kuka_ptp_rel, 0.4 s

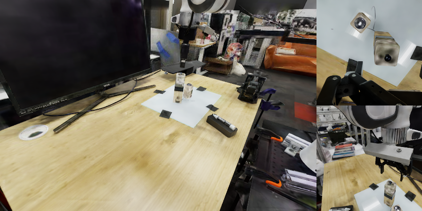R joints -16 13 8 -113 -1 128 -33, 598 -77 202, 1 0 -100, -43 90 0, 88. Camera 281 606 416, 46 -72 -52, -82 -57 5

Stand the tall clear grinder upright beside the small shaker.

PTP_REL {A1 -0.30, A2 -3.60, A3 -0.10, A4 -2.86, A5 0.66, A6 -0.66, A7 -0.70}
GRIP(87.8)
